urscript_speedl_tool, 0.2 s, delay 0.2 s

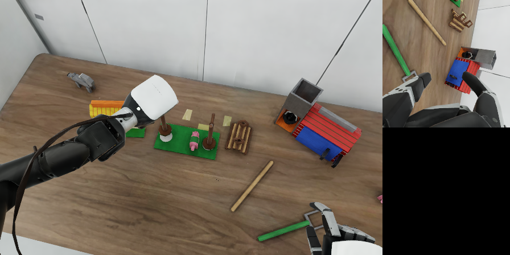R 248 592 107, -3 65 76, 0 -76 65, 47, tips -10 121 180, -8 189 174, -12 129 110, -34 125 105, -51 127 109. L -82 636 394, -5 97 25, 89 -7 45, 11, tips 50 141 167, 46 173 161, 41 132 105, 62 129 97, 78 128 96. Camera 764, 0 88 48, 100 0 0

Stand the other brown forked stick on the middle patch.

speedl(in_tool([0.000, 0.000, 0.000, 0.00, 0.00, 0.00]), a=5) # right
rq_move(129) # right
set_thumb([0.000, 0.000, 0.000]) # right
set_index([0.000, 0.000, 0.000]) # right
set_middle([0.000, 0.000, 0.000]) # right
set_ring([0.000, 0.000, 0.000]) # right
set_little([0.000, 0.000, 0.000]) # right
speedl(in_tool([0.001, 0.002, -0.003, 0.02, 0.03, 0.01]), a=5) # left
rq_move(255) # left
set_thumb([0.000, 0.000, 0.000]) # left
set_index([0.000, 0.000, 0.000]) # left
set_middle([0.000, 0.000, 0.000]) # left
set_ring([0.000, 0.000, 0.000]) # left
set_little([0.000, 0.000, 0.000]) # left
